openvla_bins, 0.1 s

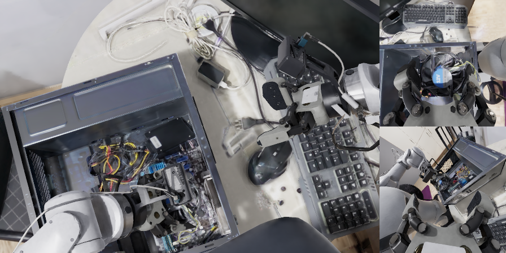R 115 -13 875, -89 24 38, 17 -61 77, 121. L -15 140 1017, 70 -9 71, 32 92 -20, 98. Camera 1277, 0 -22 -97

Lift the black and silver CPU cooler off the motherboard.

120 129 126 106 118 130 255 127 117 112 139 149 119 128
